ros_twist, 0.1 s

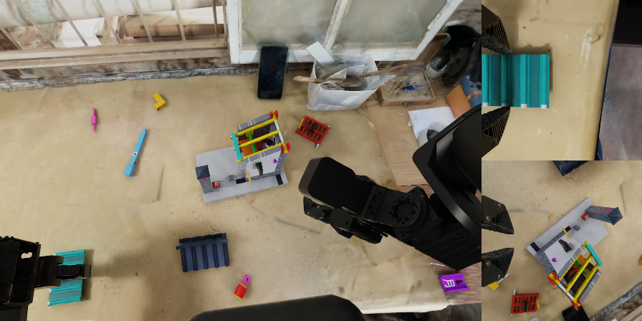R 303 -130 221, 43 23 -87, 82 -50 28, 20. L 197 427 22, -2 15 -99, -8 99 15, 68. Camera 164 16 718, 40 -3 -91, -7 -100 0

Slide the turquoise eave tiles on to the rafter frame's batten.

right_twist: {linear: {x: 0.000, y: 0.000, z: 0.000}, angular: {x: 0.00, y: 0.00, z: 0.00}}
right_gripper: {position: 0.020}
left_twist: {linear: {x: 0.080, y: -0.100, z: 0.060}, angular: {x: -0.50, y: -0.02, z: -0.10}}
left_gripper: {position: 0.052}
